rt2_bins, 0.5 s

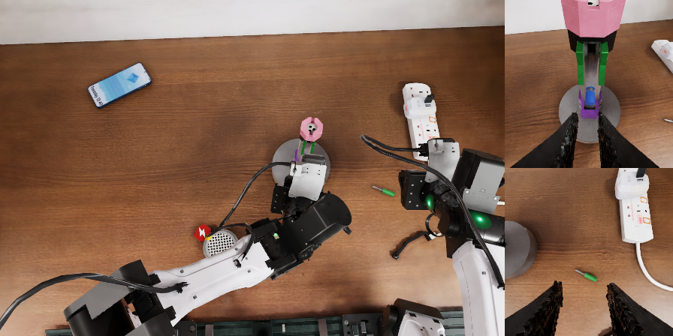R 283 -297 153, 62 4 -78, -3 -100 -7, 39. L 300 -78 157, 85 -18 -49, -21 -98 -1, 22. Camera 33 24 906, 35 0 -94, -4 -100 -1

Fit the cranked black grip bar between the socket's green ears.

0 102 126 110 136 156 62 151 128 128 128 128 128 128 196
